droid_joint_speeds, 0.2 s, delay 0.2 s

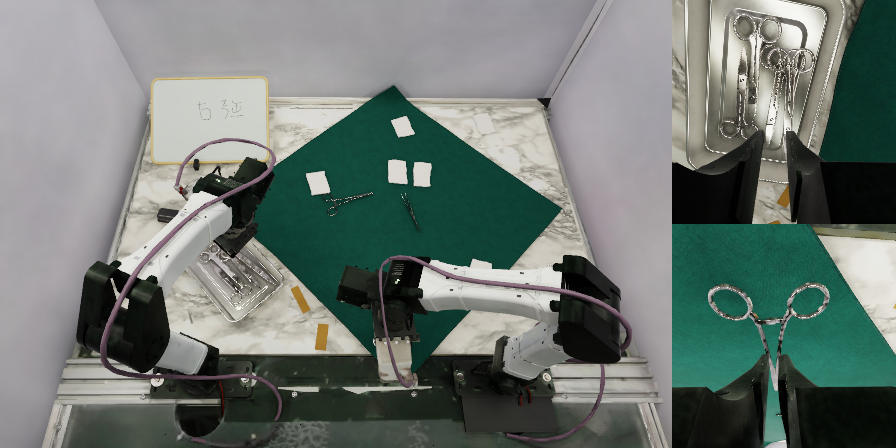R joints 72 87 59 -64 0 -111, 114 -69 76, 0 -2 -100, -5 100 -2, 10. L joints -23 82 63 -64 -27 -74, 253 250 110, 27 38 -89, 80 -60 -1, 22. Camera -172 45 946, 49 -1 -87, -1 -100 1

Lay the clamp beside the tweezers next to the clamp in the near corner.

[0.00, -0.02, -0.02, 0.00, 0.00, 0.00, 0.94, 0.00, 0.00, 0.00, 0.00, 0.00, 0.00, 0.76]
